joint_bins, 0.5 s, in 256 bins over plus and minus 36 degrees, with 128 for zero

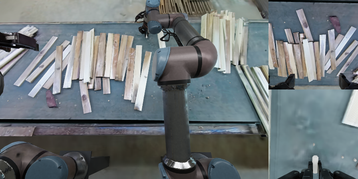R joints 95 -27 45 -122 -89 -4, 898 -81 24, 26 5 -97, -17 98 0, 12. L joints 72 -125 112 -103 -81 -16, 382 370 431, 48 1 -87, -2 100 1, 88. Camera 71 -3 767, 43 1 -90, 1 -100 -1

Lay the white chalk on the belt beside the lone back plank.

128 128 128 128 128 128 89 128 128 128 128 128 128 255
